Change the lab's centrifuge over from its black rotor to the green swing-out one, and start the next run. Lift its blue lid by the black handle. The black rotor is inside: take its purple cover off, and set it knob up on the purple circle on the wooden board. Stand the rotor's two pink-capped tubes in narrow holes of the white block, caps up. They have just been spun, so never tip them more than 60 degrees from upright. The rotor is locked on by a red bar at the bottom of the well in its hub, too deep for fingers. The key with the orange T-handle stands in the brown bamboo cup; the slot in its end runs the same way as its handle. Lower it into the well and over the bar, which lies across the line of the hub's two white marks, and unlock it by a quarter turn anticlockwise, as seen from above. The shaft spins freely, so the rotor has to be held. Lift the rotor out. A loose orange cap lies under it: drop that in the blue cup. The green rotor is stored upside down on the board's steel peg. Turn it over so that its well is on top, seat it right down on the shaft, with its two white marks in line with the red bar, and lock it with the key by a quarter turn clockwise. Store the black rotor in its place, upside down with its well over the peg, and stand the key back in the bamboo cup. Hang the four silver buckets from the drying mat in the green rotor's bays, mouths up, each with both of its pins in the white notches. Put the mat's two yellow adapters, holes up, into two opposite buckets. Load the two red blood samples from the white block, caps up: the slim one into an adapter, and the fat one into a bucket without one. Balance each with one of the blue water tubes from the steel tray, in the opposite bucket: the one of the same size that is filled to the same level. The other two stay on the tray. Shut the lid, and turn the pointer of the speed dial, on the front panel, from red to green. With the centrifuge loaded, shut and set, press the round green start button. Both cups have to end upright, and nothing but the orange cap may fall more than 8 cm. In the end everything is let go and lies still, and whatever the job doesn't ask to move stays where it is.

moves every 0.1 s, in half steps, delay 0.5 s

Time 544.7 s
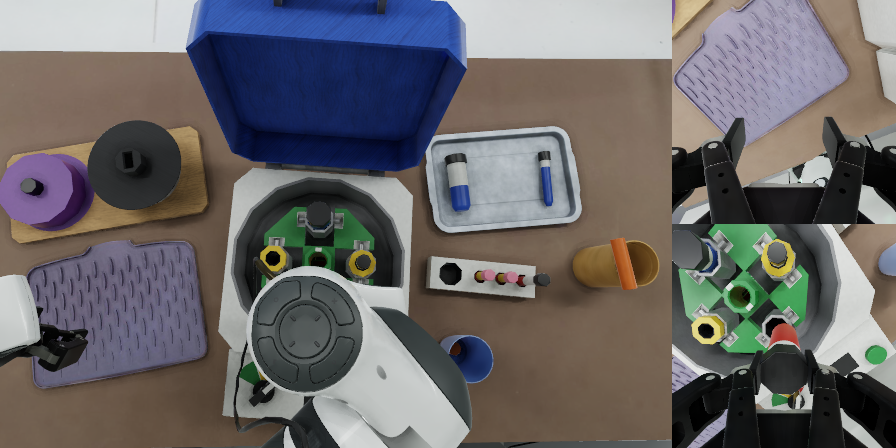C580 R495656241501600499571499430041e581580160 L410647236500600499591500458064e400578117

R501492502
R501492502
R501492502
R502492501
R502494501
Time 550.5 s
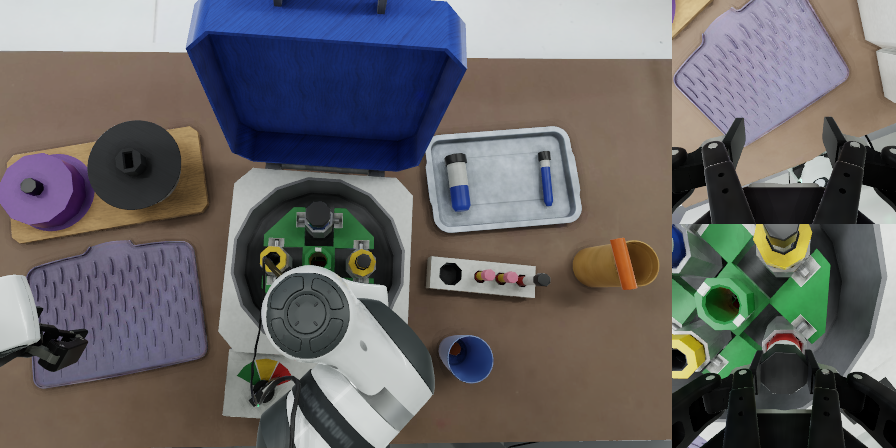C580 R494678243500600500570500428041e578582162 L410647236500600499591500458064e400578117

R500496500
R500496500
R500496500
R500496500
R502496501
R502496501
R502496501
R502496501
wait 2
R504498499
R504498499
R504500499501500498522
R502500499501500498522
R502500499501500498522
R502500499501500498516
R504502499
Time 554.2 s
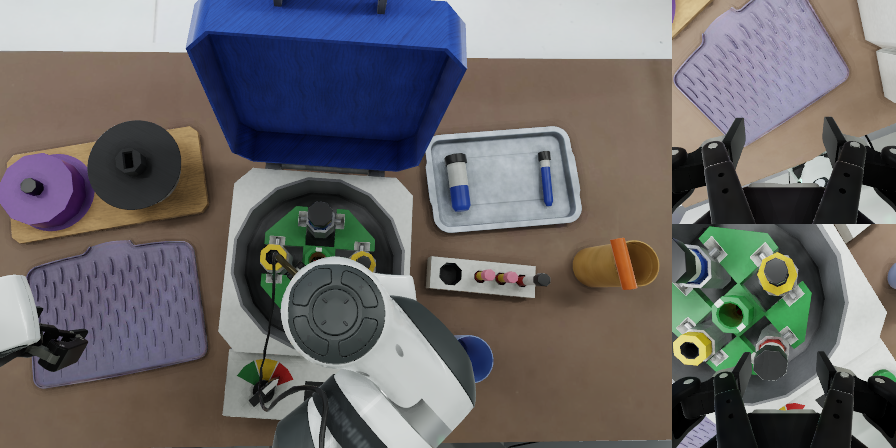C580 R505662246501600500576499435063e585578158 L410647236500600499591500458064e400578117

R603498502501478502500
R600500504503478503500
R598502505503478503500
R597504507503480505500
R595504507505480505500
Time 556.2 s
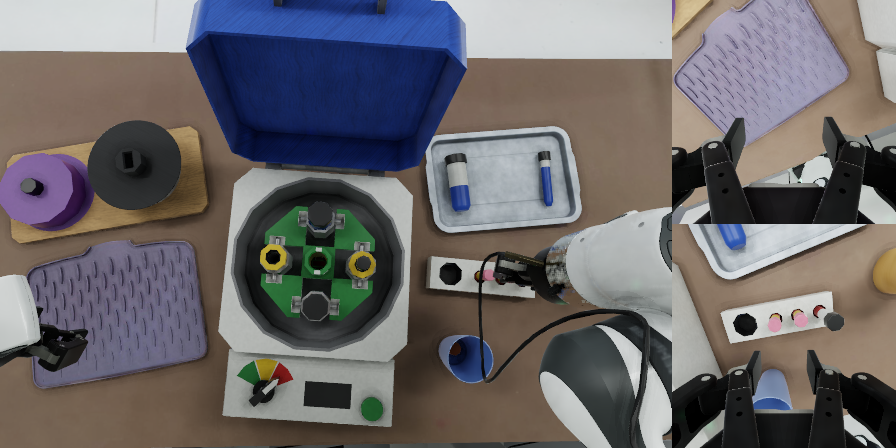C580 R576670255502600497597498477046e610574146 L410647236500600499591500458064e400578117

R529512501505492503500
R522512502505492503500
R522512504505492503500
R519512505506494502500
R519512505506494502500
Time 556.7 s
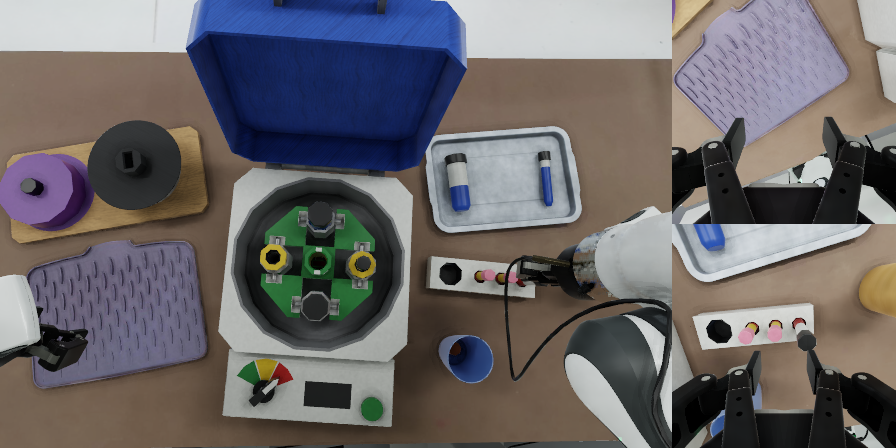C580 R585676256501600498599498484046e611575146 L410647236500600499591500458064e400578117

R519510507506494502500
R519512507506494502500
R518510509506496502500
R514508508506496502500
R510504509
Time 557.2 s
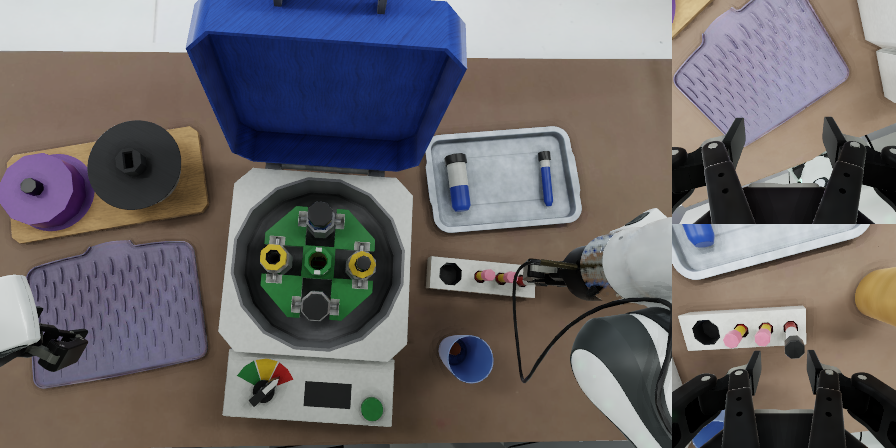C580 R588678256501600498599499487046e612575146 L410647236500600499591500458064e400578117

R508500508
R508498508
R508498508
R508498508
R507498506
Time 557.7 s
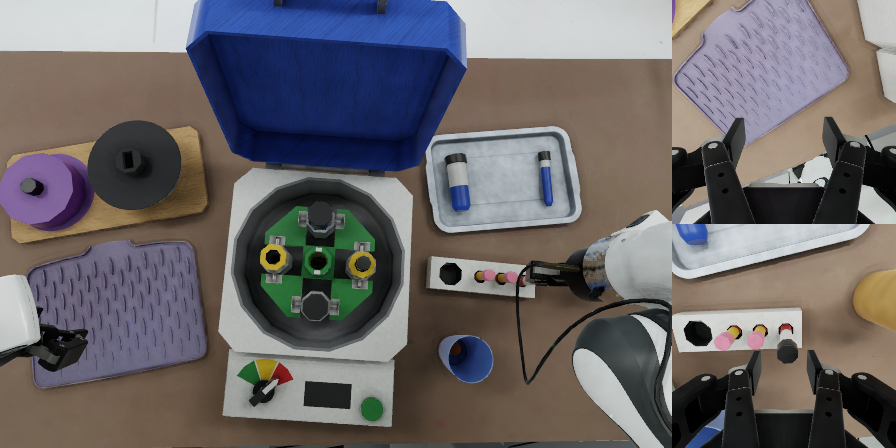C580 R590681256500600498599499489046e612575146 L410647236500600499591500458064e400578117

R503498503
hold
R496498499
R497498497
hold
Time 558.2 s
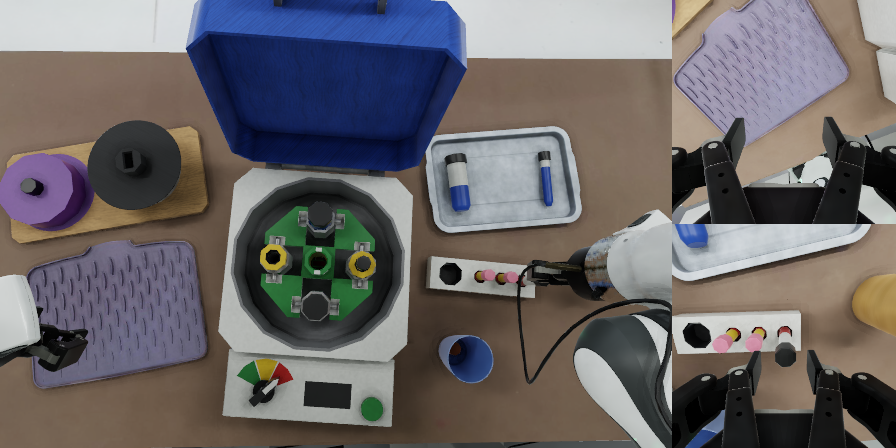C580 R591681257500600500599500490046e612575146 L410647236500600499591500458064e400578117

hold
hold
hold
R501508498
R499516498
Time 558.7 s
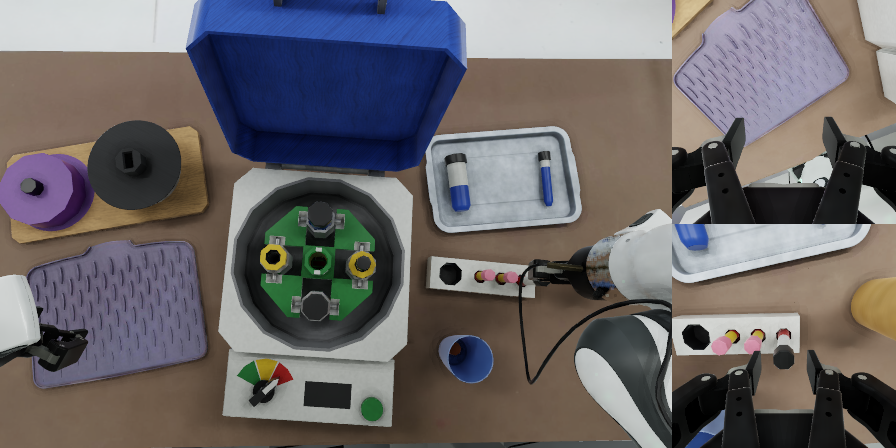C580 R591681257500600500600500490046e612575146 L410647236500600499591500458064e400578117

R499516498
R499520498500498500500
R500520500
R500522500
R501524502
R501524502498498499500
R503524505
R502520507
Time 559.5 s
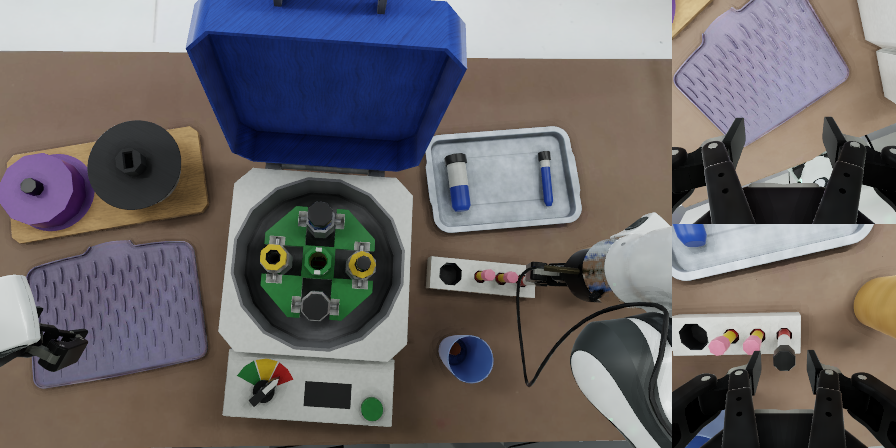C580 R590683256500600501600500490046e612575146 L410647236500600499591500458064e400578117

R504516509
R504514509
R505512512
R503512511
R503510511
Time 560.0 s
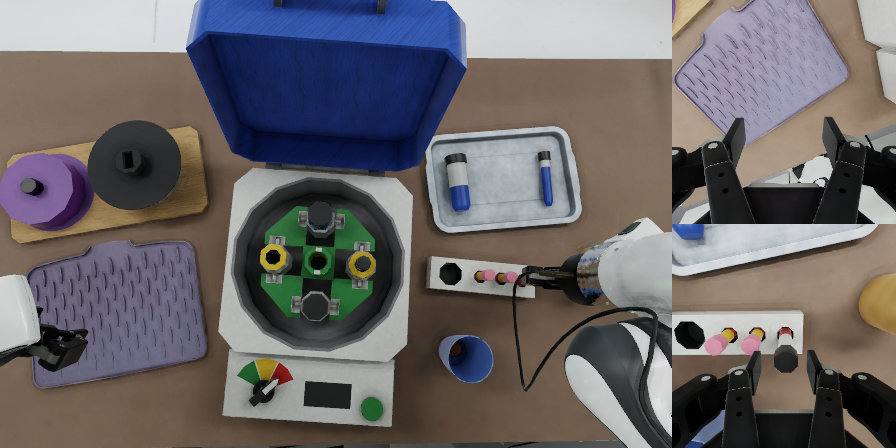C580 R590686255500600501600500491046e612575146 L410647236500600499591500458064e400578117

R499506510
R496500507
R494496507499500502460
R493494504499500502460
R494494500499500502460
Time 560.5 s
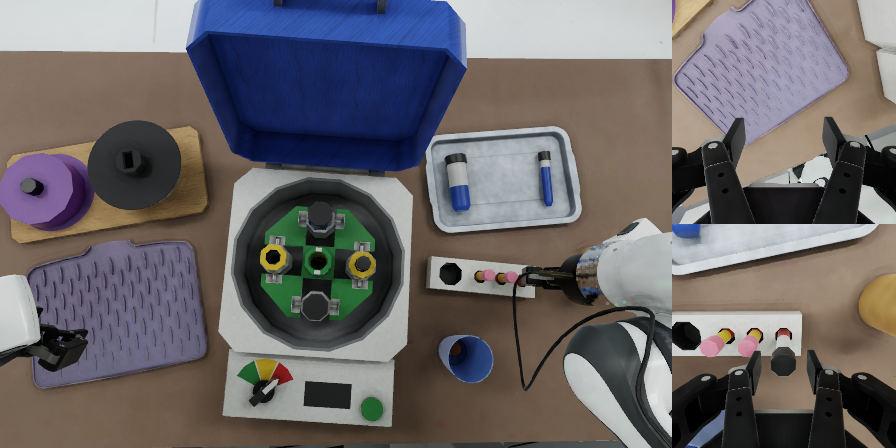C580 R591687255500600501600500492046e611575147 L410647236500600499591500458064e400578117

R494496498499500502471
R495498495498500501478
R497498495498500501478
R497498495498500501478
R497498495
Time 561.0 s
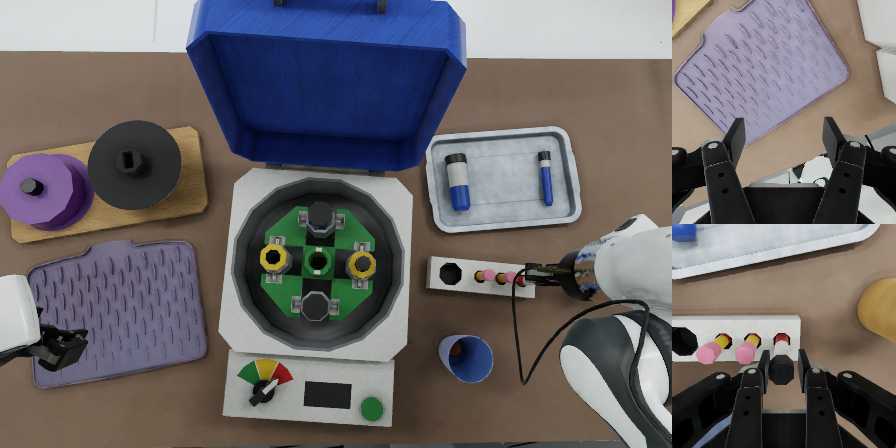C580 R591688257500600501600500492022e610575148 L410647236500600499591500458064e400578117

R497498497
hold
hold
hold
hold
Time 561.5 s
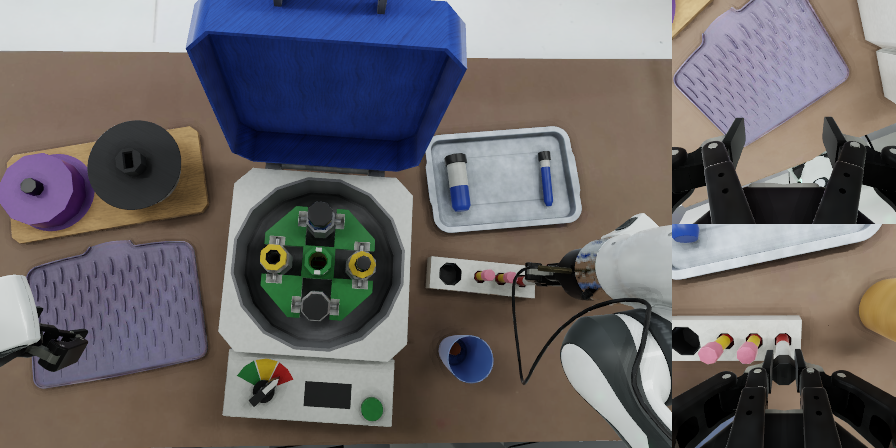C580 R591687257500600500600500492022e610575148 L410647236500600499591500458064e400578117

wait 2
R500496500
R500490500
R500474500
R500460500
R501436498
R501416496
R493392494
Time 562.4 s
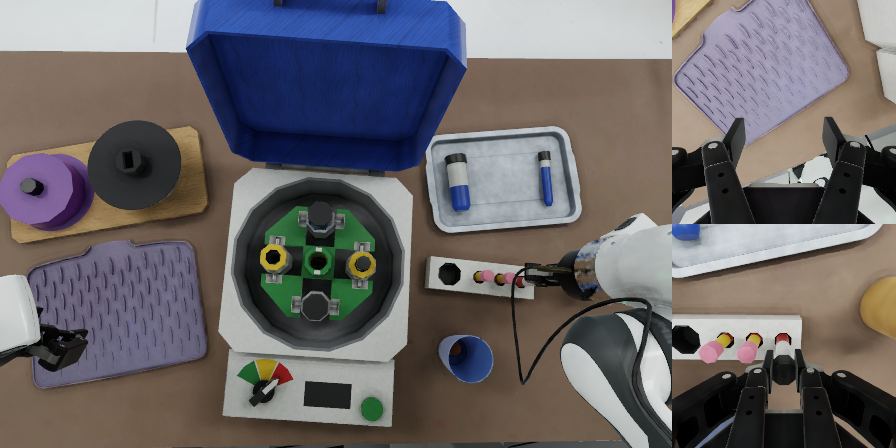C580 R590687256500600499600500492022e610575148 L410647236500600499591500458064e400578117

R486376492
R467372491
R450374493506500500490
R433394495
R420410496505504497490
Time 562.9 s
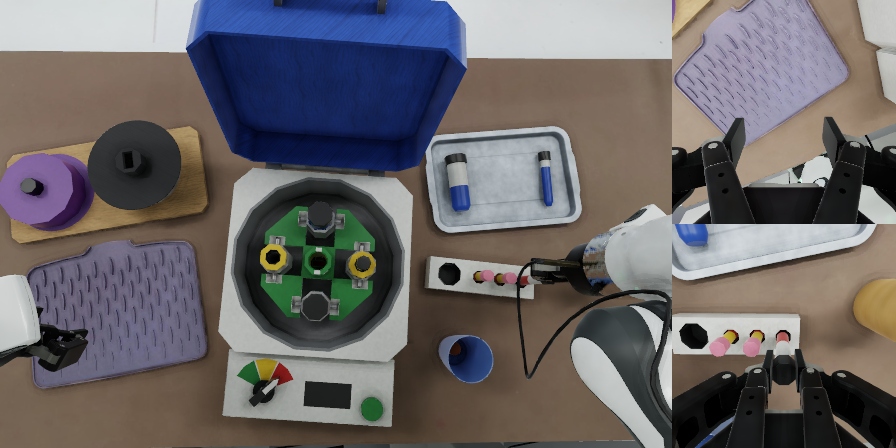C580 R590678258500600498600500492022e611575147 L410647236500600499591500458064e400578117

R418432497503506497490
R421446500503508497490
R424458505501508496490
R425466511501508496490
R421472516501508496490
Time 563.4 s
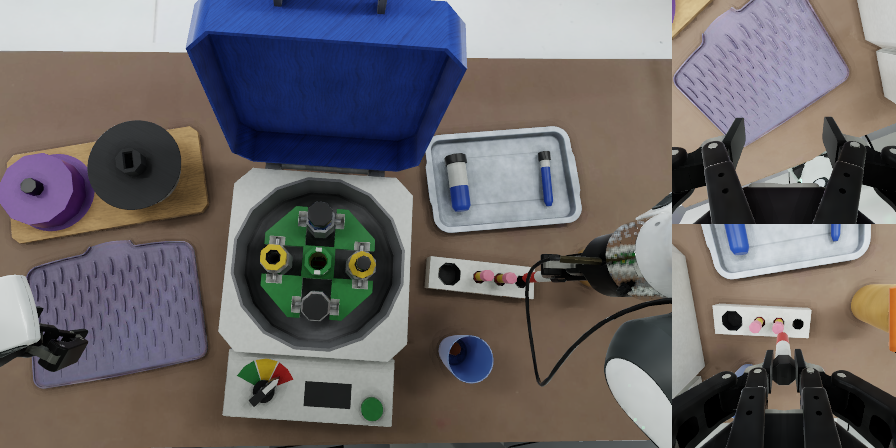C580 R580657257499600499600501496022e612574144 L410647236500600499591500458064e400578117

R419476518502508494490
R418478520502510494490
R416480519502510494490
R416480519502510494490
R416482519502508494490
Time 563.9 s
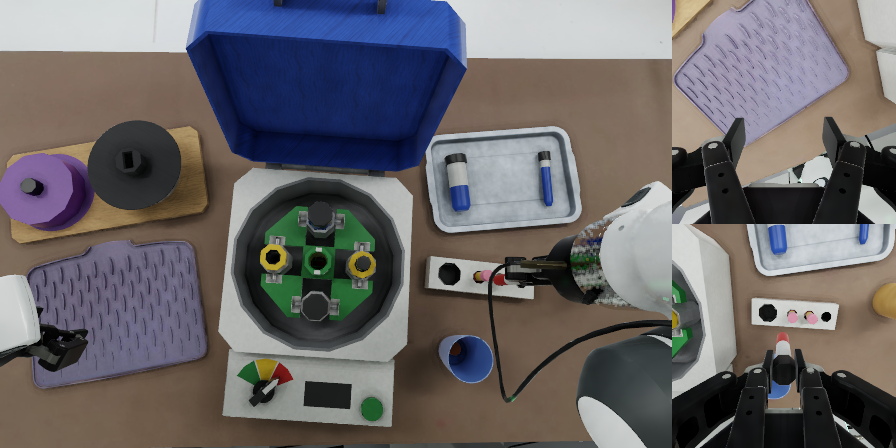C580 R563648256497600499600503498022e609574146 L410647236500600499591500458064e400578117

R416482519501508496490
R416484519501510496490
R416486521501510496490
R416486521502510494490
R415488523502510494490
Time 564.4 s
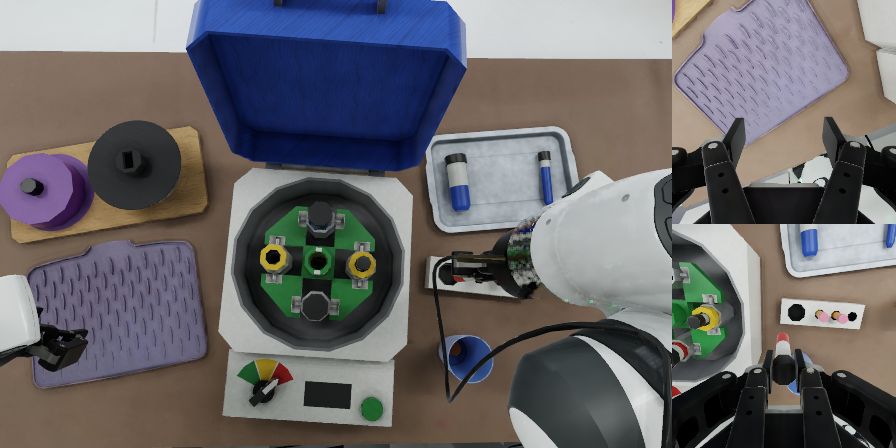C580 R546644257498600499600502498022e602575151 L410647236500600499591500458064e400578117

R413490523502510494490
R413492523501510496490
R413494525503510497490
R413494525503510497490
R413496525503510497490
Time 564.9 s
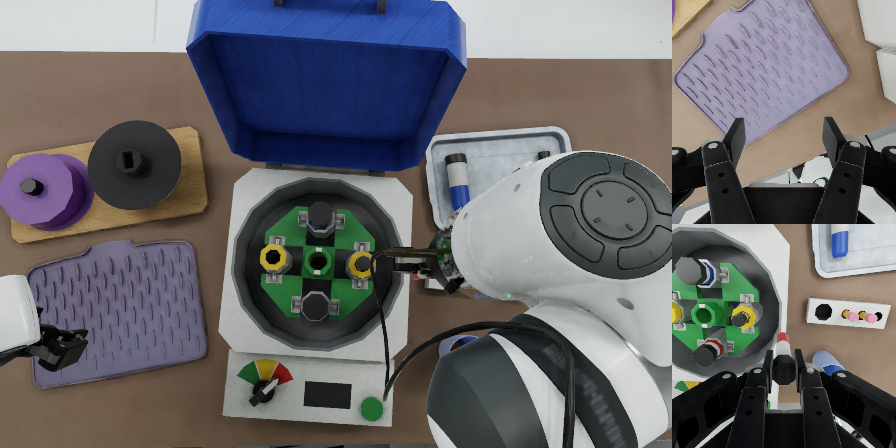C580 R527641258498600499600502499022e592577158 L410647236500600499591500458064e400578117

R413498525503510497490
R410500526503510497490
R410502526503510497490
R410504528503510497490
R412508529503510497490
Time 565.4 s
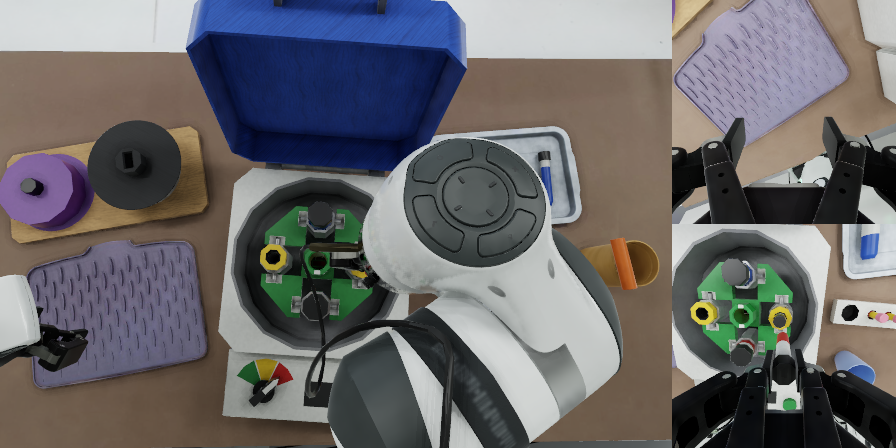C580 R511640258498600498600502500022e583581164 L410647236500600499591500458064e400578117

R411510530503510497490
R413518531503510497490
R422524531503510497490
R442520530503512497490
R455524530504512499490
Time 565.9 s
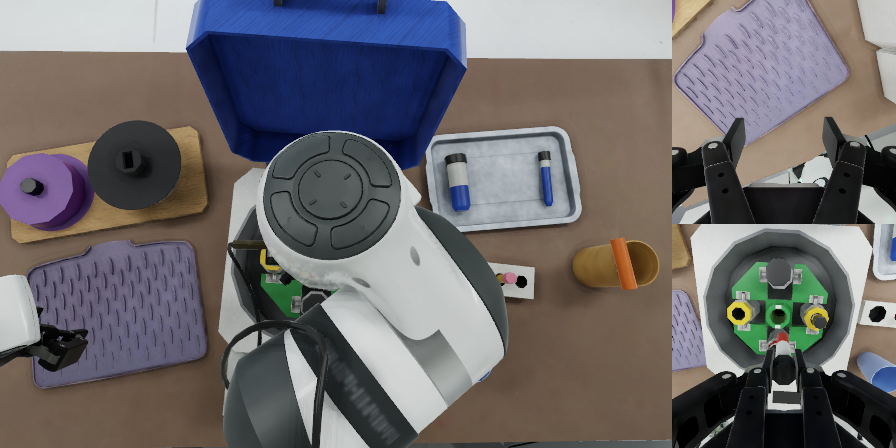C580 R494641259499600498600501501022e571588170 L410647236500600499591500458064e400578117

R468522529504512499490
R475520524504512501490
R484512521504512501490
R491514520504512501490
R494514521504512501490
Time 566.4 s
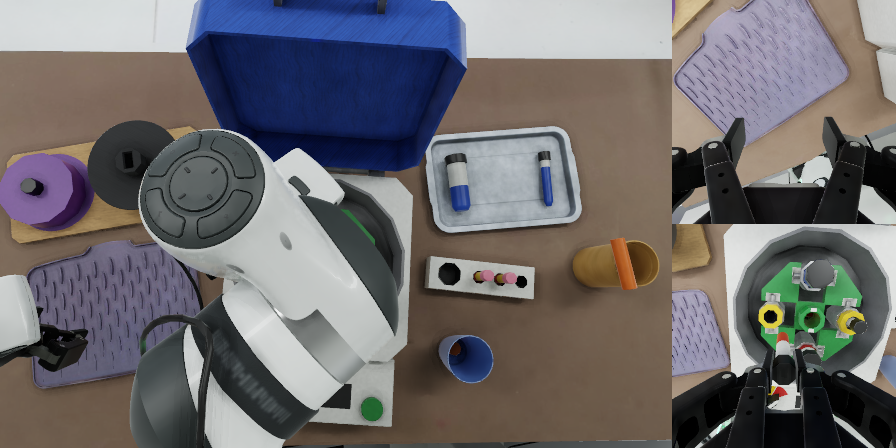C580 R479645260500600498600500501022e561597177 L410647236500600499591500458064e400578117

R494516521504512501490
R494516521504512501490
R494518521504512501490
R496518522506514502490
R499518520506514502490
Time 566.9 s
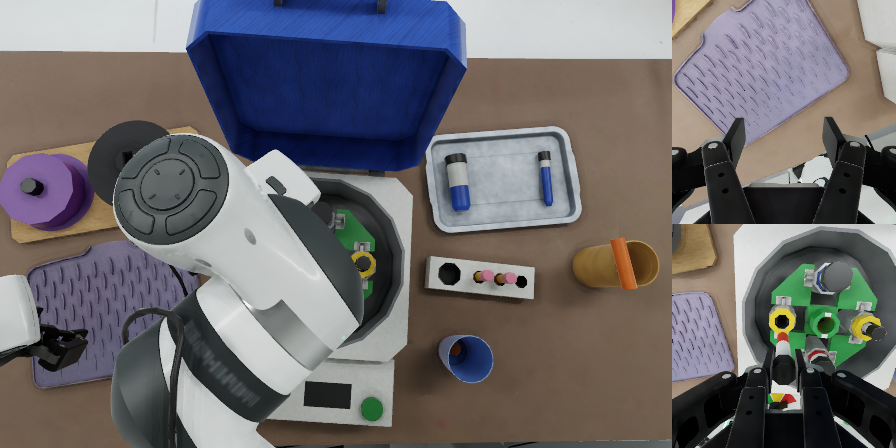C580 R476649260501600498600499502022e558601179 L410647236500600499591500458064e400578117

R501514519506512502490
R506512518504512501490
R506508516504512501490
R508506519504512501490
R508504519504512501490
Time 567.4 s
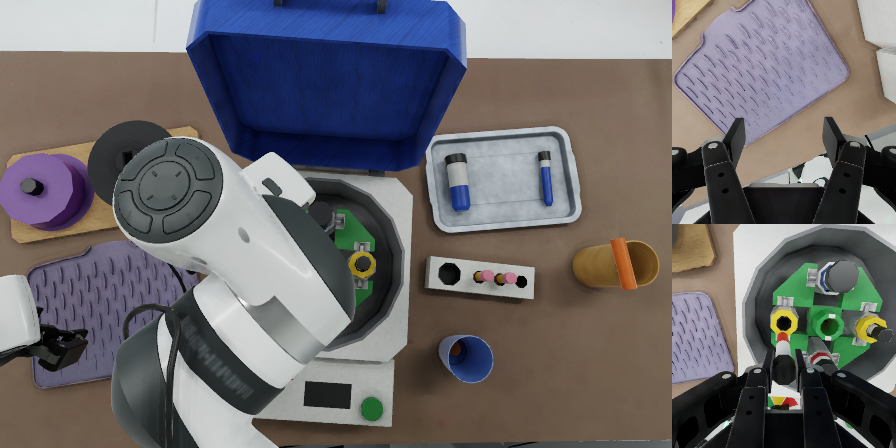C580 R475652261501600498600499501022e557602179 L410647236500600499591500458064e400578117

R508504519504512501490
R508504517504510501490
R509504513502506501490
R509500506
R508498502
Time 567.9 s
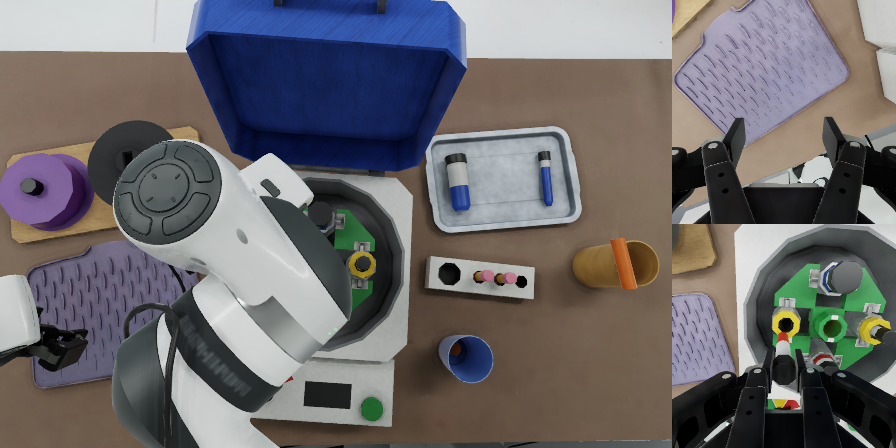C580 R474653261500600498600500500022e557602179 L410647236500600499591500458064e400578117

R505494497
R503494497
R503494497
R503494497
R505496497
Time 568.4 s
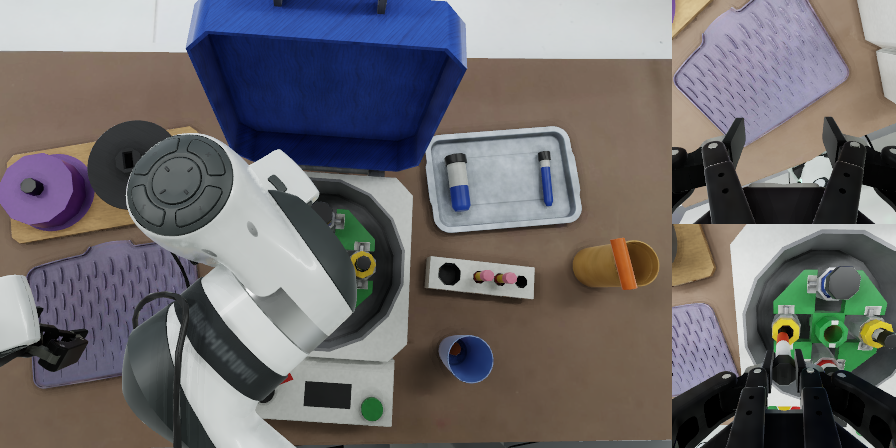C580 R475654263500600499600500496022e557602180 L410647236500600499591500458064e400578117

R505498497
R505500497
hold
hold
hold
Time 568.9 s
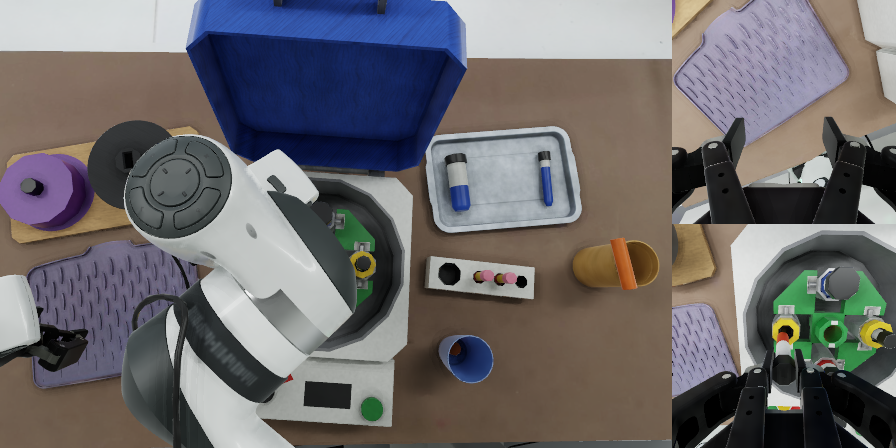C580 R475653263500600500600500496022e558602180 L410647236500600499591500458064e400578117

hold
hold
hold
R501506502
R503510503
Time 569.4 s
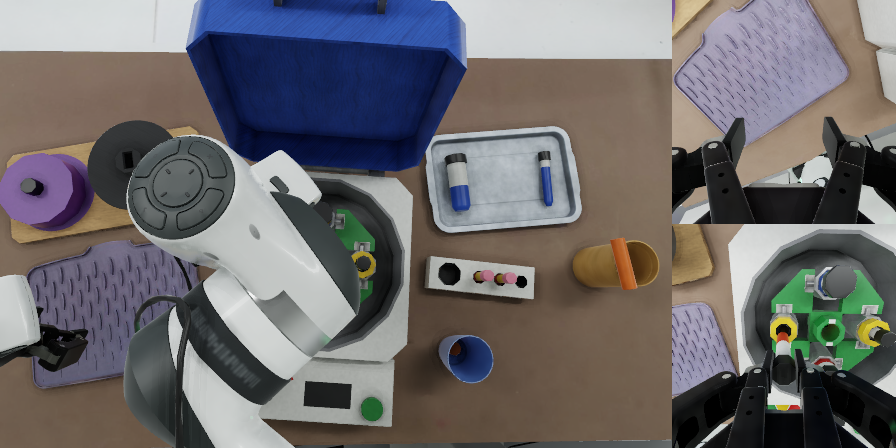C580 R475653263500600499600500496022e558601179 L410647236500600499591500458064e400578117

R506514502
R506518502
R504518499
R502516499
R501516498
R499516498
R499516498
R501516498
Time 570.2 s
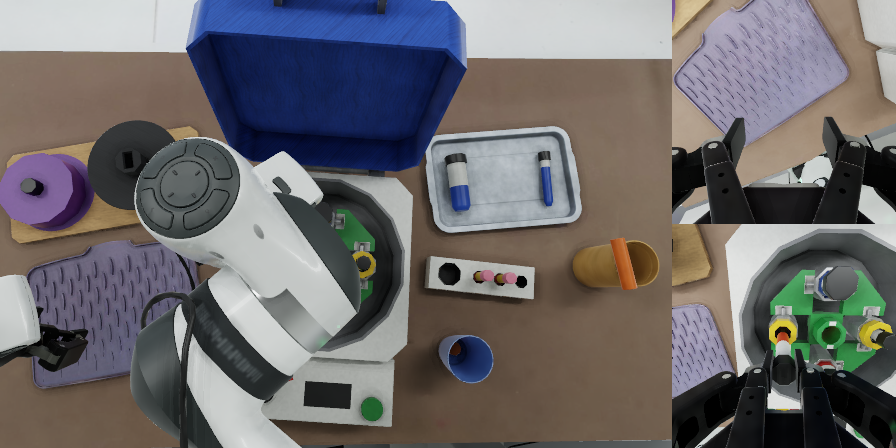C580 R476656263500600499600500496022e558601179 L410647236500600499591500458064e400578117

R501518498
R501516498
R501516498
R501516498
R501514498
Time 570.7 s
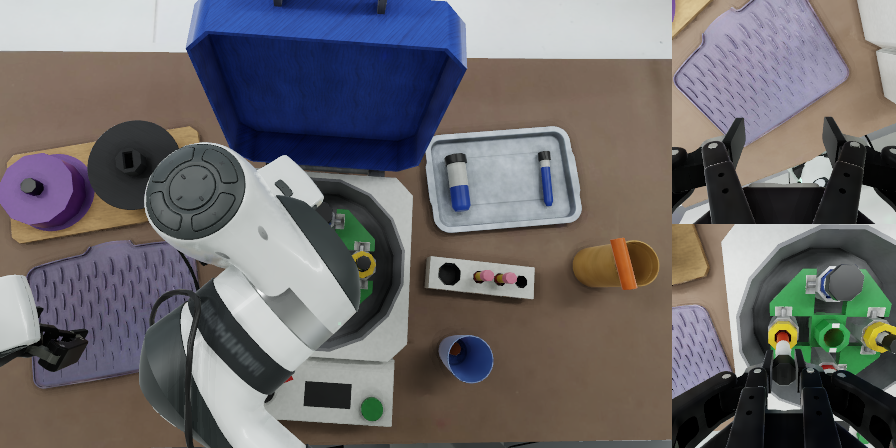C580 R476659263500600499600500496022e559600179 L410647236500600499591500458064e400578117

R501516498
R501516498502498499490
R501514498
R499516498
R501516498
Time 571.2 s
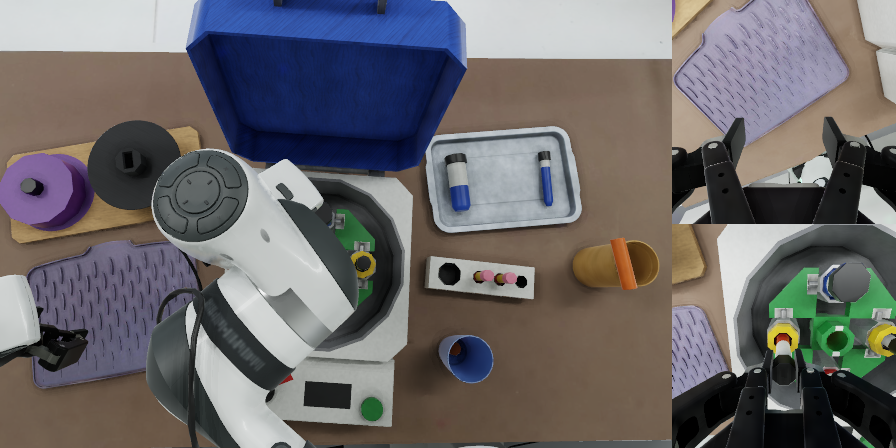C580 R476663263500600499600500496022e559600178 L410647236500600499591500458064e400578117

R501514498
R501516498
R500516500
R500514500
R500514500
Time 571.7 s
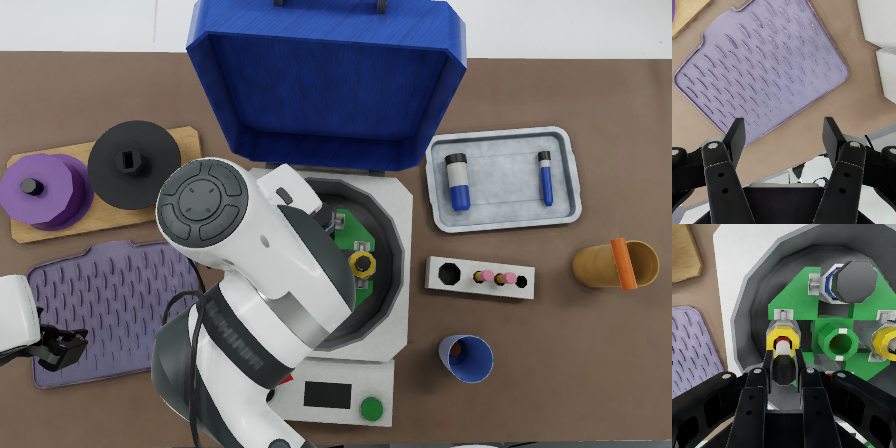C580 R476666263500600500600500496022e559599178 L410647236500600499591500458064e400578117

R500516500
R500514500
R500516500
R500516500
R500514500
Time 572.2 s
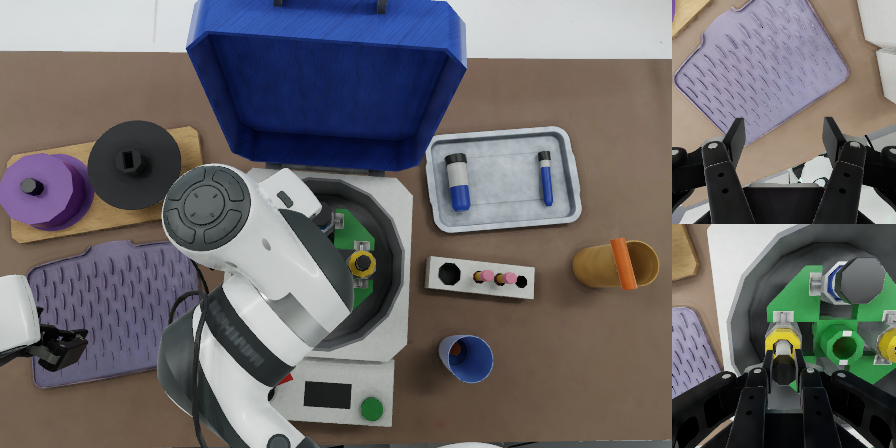C580 R476669263500600500600499496022e559599178 L410647236500600499591500458064e400578117

R500514500
R500514500
R500514500
R499510502
R501504502
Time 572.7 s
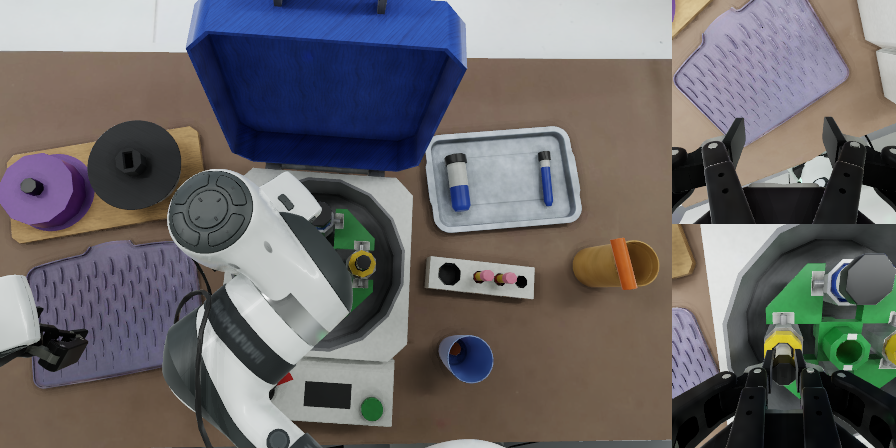C580 R476673263501600500600499496022e558599177 L410647236500600499591500458064e400578117

hold
hold
hold
hold
hold
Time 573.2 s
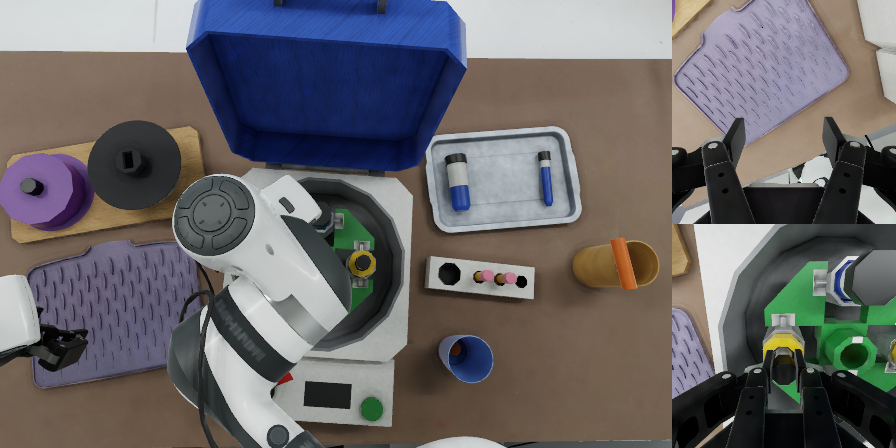C580 R476675263501600500600499496022e558599177 L410647236500600499591500458064e400578117

hold
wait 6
R498502499498500499522
R498502499498500499522
R498502499498500499522
R498502499498500499514
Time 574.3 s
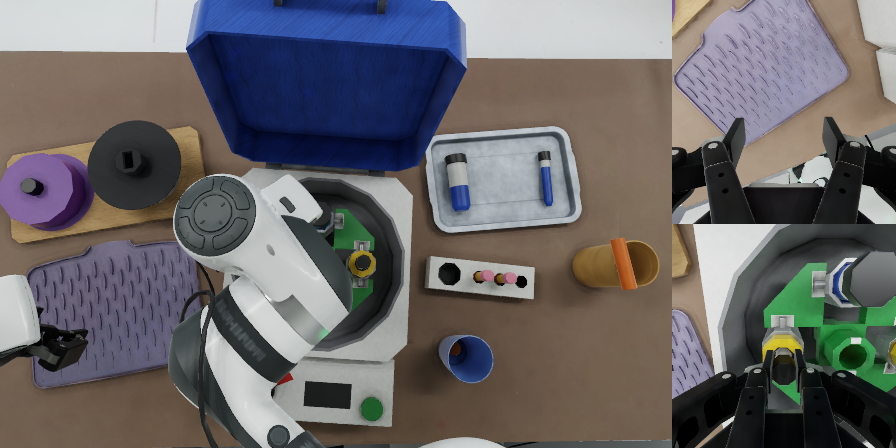C580 R476675263501600500600499496022e558599177 L410647236500600499591500458064e400578117

hold
hold
hold
hold
hold
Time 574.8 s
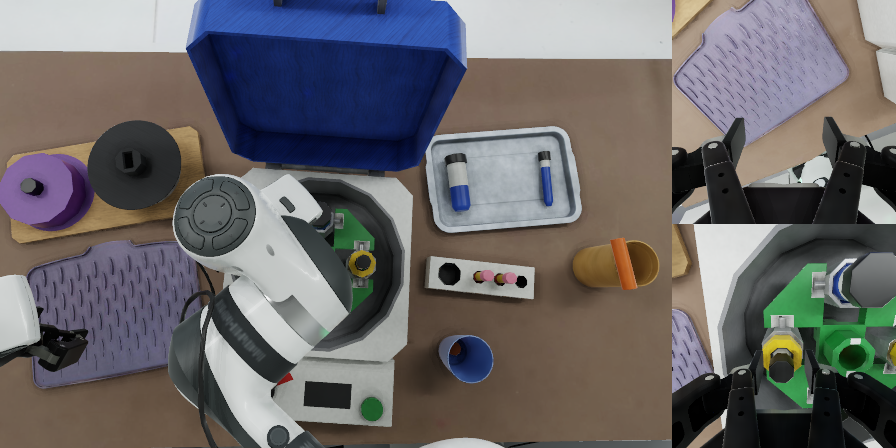C580 R476675263501600500600499497044e558599177 L410647236500600499591500458064e400578117

R496500501
R495500503
R495500503
R495490503
R497480503
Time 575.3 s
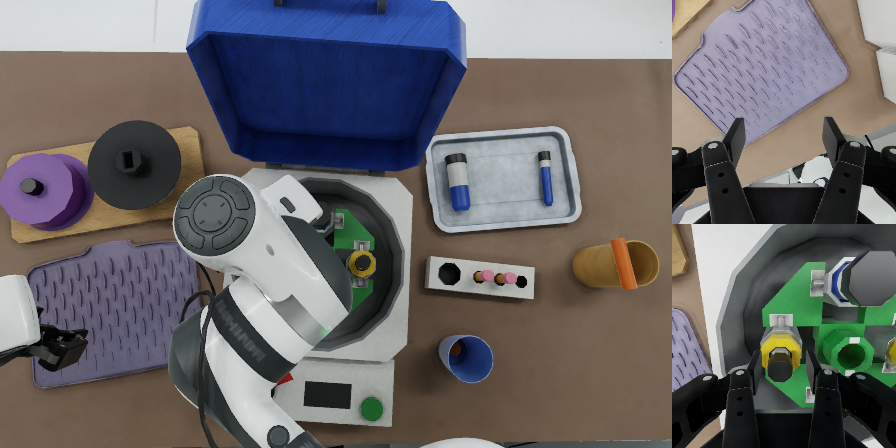C580 R476675263501600500600499497044e558599177 L410647236500600499591500458064e400578117

R497458497500504500500
R496440491502510501500
R495428472502518501500
R496422453502528501500
R498434427502534501500
R501448411500538500500
R508470401500540500500
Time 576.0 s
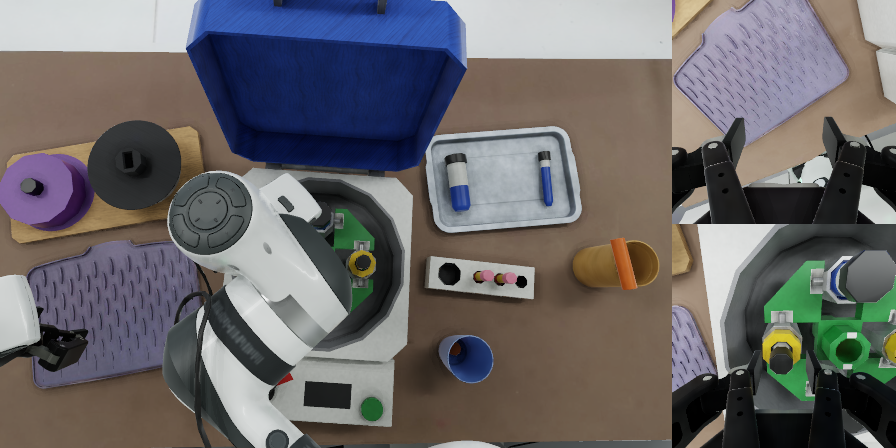C580 R475669262501600499600499496044e559598176 L410647236500600499591500458064e400578117

R515488394501540498500
R520504392501538498492
R522512394502538499492
R523518396504538499492
R526522399506538500500
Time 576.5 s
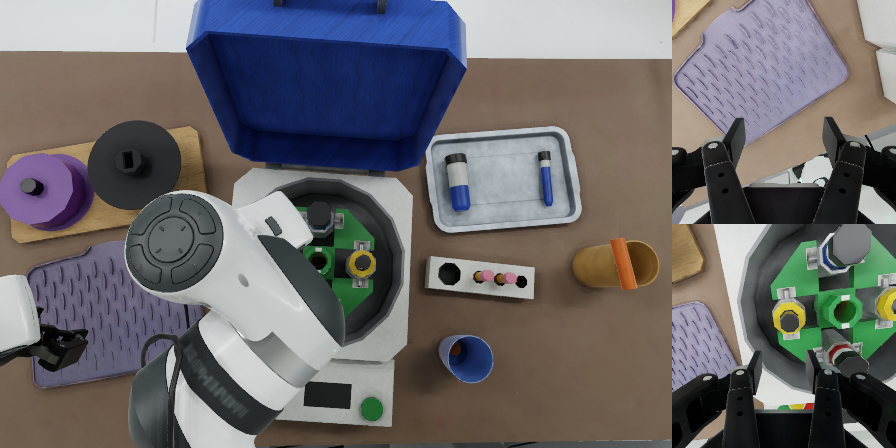C580 R472659253500600500598500480044e560595172 L410647236500600499591500458064e400578117

R528526402506538500500
R527530404506536500500
R527536406506536500500
R526542410508536500500
R526530434509526498500
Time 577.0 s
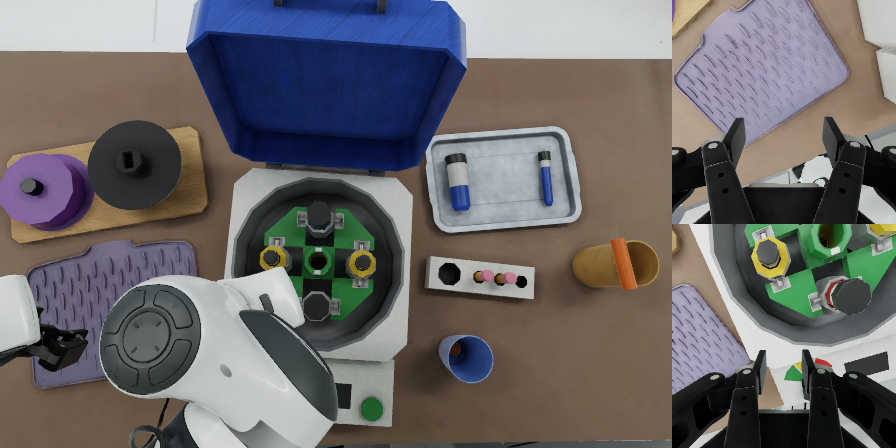C580 R470661234500600497592498460036e564588163 L410647236500600499591500458064e400578117

R526534441509524498500
R525532451508522500500
R522534454508522500500
R524524465508516500500
R523522469508514500500
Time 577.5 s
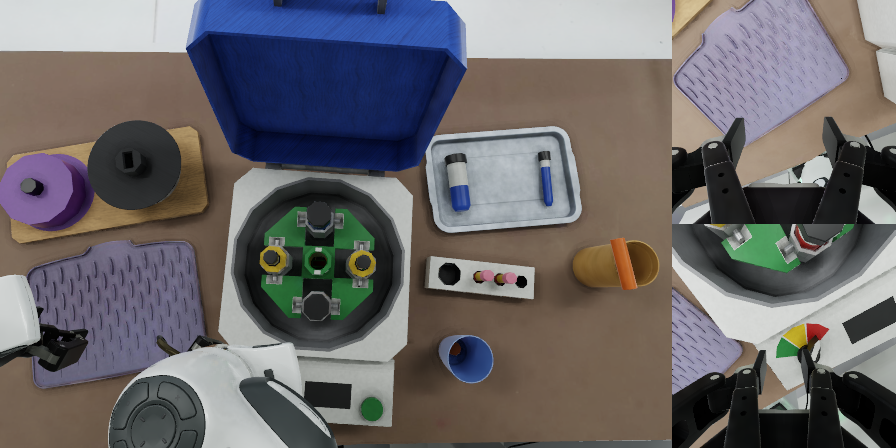C580 R470668218500600497581498442036e570584157 L410647236500600499591500458064e400578117

R521518475508512500500
R523518477508512500500
R520516478508512500500
R520514478508510500500
R520514480508510502500
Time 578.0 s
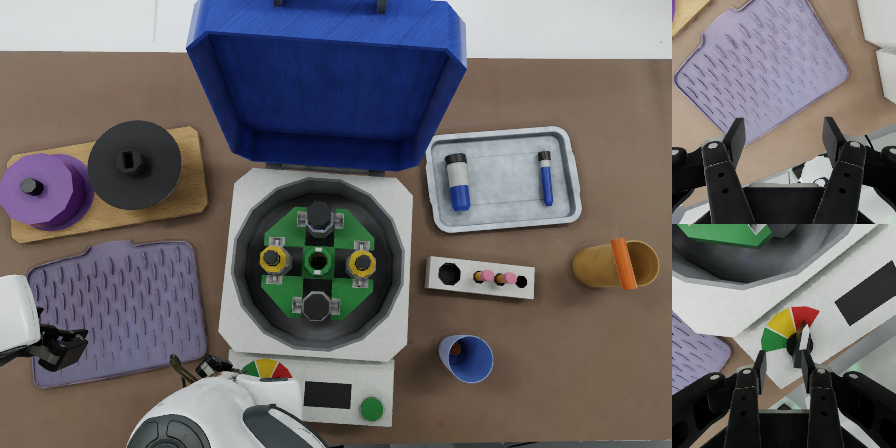C580 R470674212501600496575497434036e571582155 L410647236500600499591500458064e400578117

R520512480508510502500
R520512480508508502500
R520506480508508500500
R519500482508506500500
R519496484508504500500
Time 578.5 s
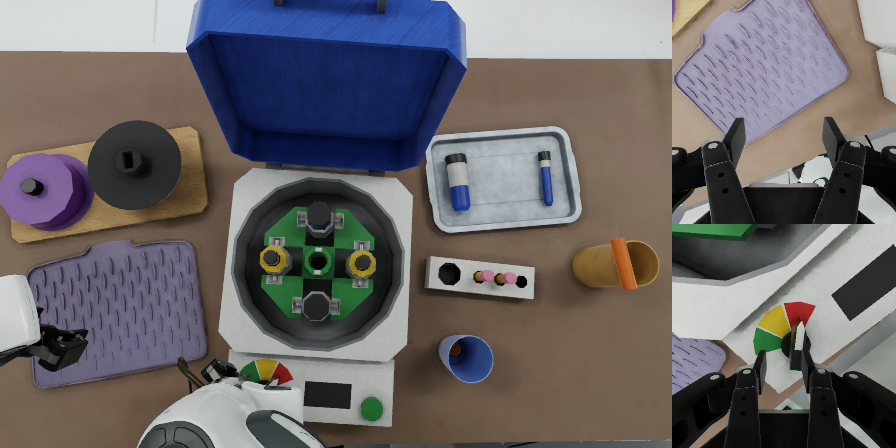C580 R470678210501600496572497431036e571582155 L410647236500600499591500458064e400578117

R518494488508504502500
R520494489508504502500
R520494489508504502500
R520496487506502500500
R520500489
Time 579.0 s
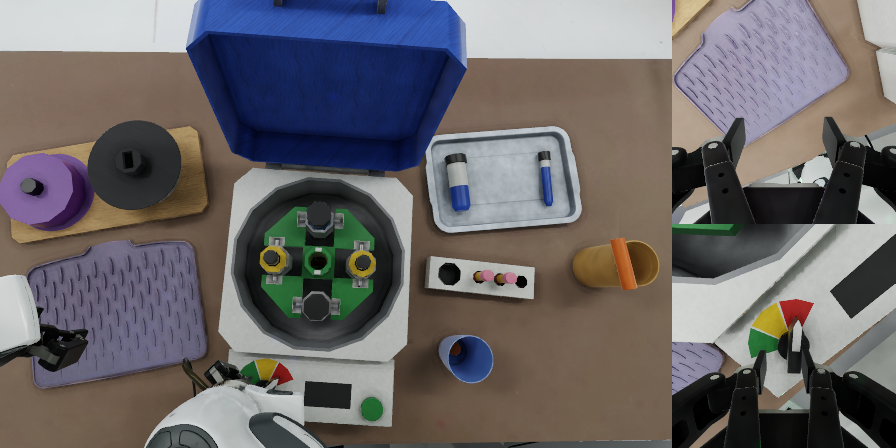C580 R470680209501600497571497429036e572582154 L410647236500600499591500458064e400578117

R514506493
R508510500
R501510504
R498506506
R496502507
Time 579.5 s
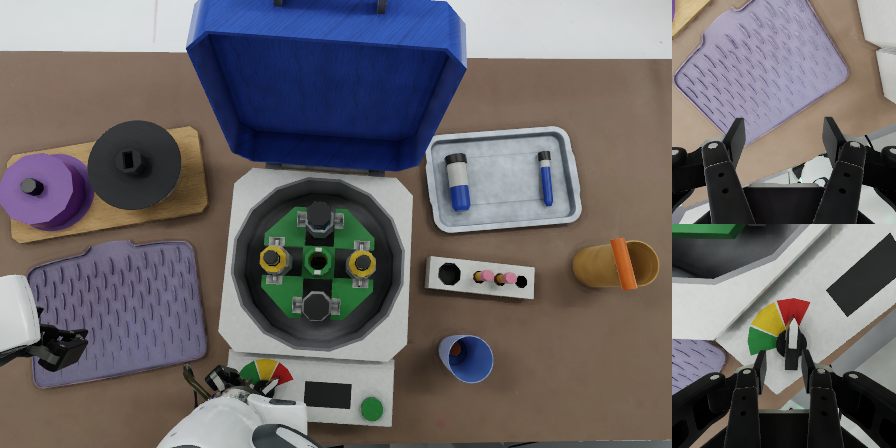C580 R472678208500600500570500429036e574581153 L410647236500600499591500458064e400578117

R494502507
R494502507
R495502505
R493502504
R493502504
